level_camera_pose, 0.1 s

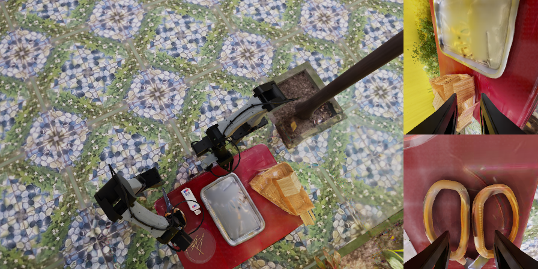R -128 1086 -169, -1 100 2, -90 0 -44, 49. L 119 993 63, 39 65 -66, -34 76 55, 27. Camera 1116, 0 98 22, 100 0 0
R468771208499600502410500456049 L530748266539565434466576555027

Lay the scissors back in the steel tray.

R468772207499600501410500456049 L537744268540565435469576557028
